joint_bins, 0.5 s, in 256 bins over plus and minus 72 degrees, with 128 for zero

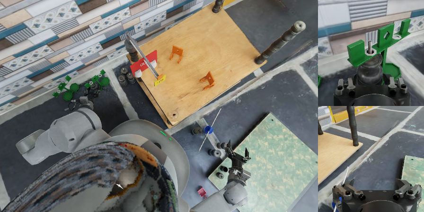R joints -83 80 54 107 -2 -27 -39, 427 -328 240, 79 23 -57, 26 -97 -2, 97. L joints 105 -65 -39 -71 -57 -22 -11, 123 629 54, 57 59 -57, 71 -70 -1, 59. Camera 128 8 1257, 16 14 -98, 67 -75 0

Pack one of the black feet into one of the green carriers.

128 128 128 128 128 128 128 255 126 128 129 130 128 128 129 197
